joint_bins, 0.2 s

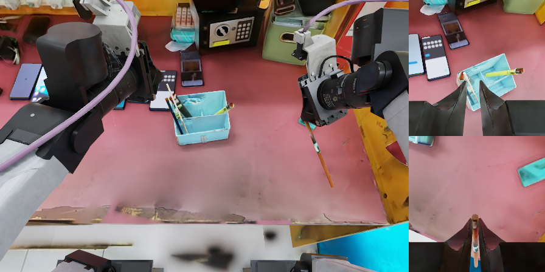R joints -4 82 81 -60 -16 -29, 320 -220 215, 49 24 -84, 48 -87 3, 7. L joints -16 70 64 -15 6 -9, 373 98 280, 86 -36 -36, -31 -93 19, 15. Camera 31 -1 667, 46 0 -89, 0 -100 0

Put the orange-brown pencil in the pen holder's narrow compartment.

140 119 130 133 128 144 0 131 123 128 121 131 129 45
